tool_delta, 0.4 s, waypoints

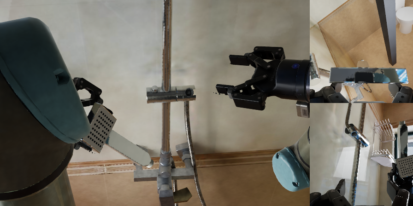R 142 712 677, -83 35 43, -42 12 -90, 75. L -118 821 616, 64 77 1, -42 36 -83, 82. Camera 1167, 0 76 64, 100 0 0

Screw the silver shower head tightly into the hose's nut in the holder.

R473423431503526512501 L500500500500500500460
